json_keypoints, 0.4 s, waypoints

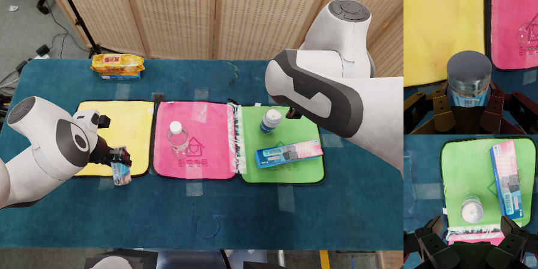R 534 -215 191, 0 0 -100, -100 -2 0, 85. L 334 271 90, -4 -31 -95, 3 -95 31, 51. Camera 154 0 849, 36 4 -93, 9 -100 0
{"right": {"points": [533.7, -215.3, 310.7, 586.3, -213.9, 190.8, 481.7, -216.2, 190.6]}, "left": {"points": [339.4, 308.7, 203.4, 335.3, 237.7, 100.6, 333.2, 304.7, 78.6]}}

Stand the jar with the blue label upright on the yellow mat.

{"right": {"points": [533.7, -215.5, 310.6, 586.4, -213.8, 190.6, 481.4, -216.4, 190.5]}, "left": {"points": [347.8, 350.1, 204.6, 372.2, 286.2, 104.7, 384.1, 313.1, 95.2]}}
